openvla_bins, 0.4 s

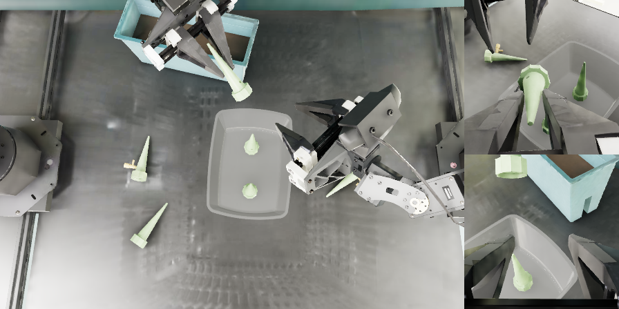R 94 -56 523, -64 -53 55, 72 -66 21, 43. L -12 -131 510, 65 74 15, -74 66 -9, 13. Camera 686, -3 -24 -97

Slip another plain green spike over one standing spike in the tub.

177 153 155 89 97 167 242 141 146 127 191 78 165 0
